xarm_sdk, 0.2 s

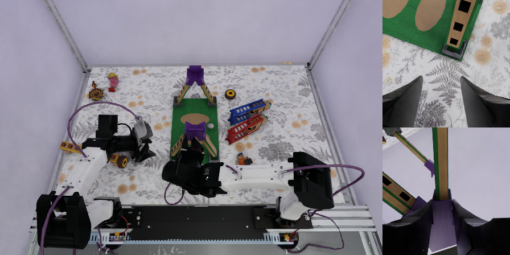R 223 32 200, 87 20 -44, -1 92 40, 25. L 238 174 107, 30 -81 -50, -94 -34 -1, 53. Camera -169 11 944, 51 1 -86, 1 -100 -1
right.set_servo_cartesian([222.8, 31.8, 199.8, 138.0, 53.4, 144.8])
right.set_gripper_position(235)
left.set_servo_cartesian([237.9, 173.9, 106.9, -178.8, -60.0, -71.1])
left.set_gripper_position(497)

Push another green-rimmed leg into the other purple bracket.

right.set_servo_cartesian([220.8, 32.8, 192.9, 139.9, 53.9, 146.5])
right.set_gripper_position(0)
left.set_servo_cartesian([238.0, 174.0, 107.0, -178.6, -60.1, -71.3])
left.set_gripper_position(499)
